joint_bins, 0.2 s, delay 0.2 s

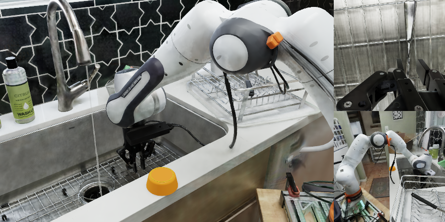R joints -22 43 -10 -98 13 134 12, 542 -334 59, -9 8 -99, 79 61 -2, 28. Camera 353 520 733, 9 -88 -46, -99 -11 0

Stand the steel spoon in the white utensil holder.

128 128 128 128 128 128 128 80
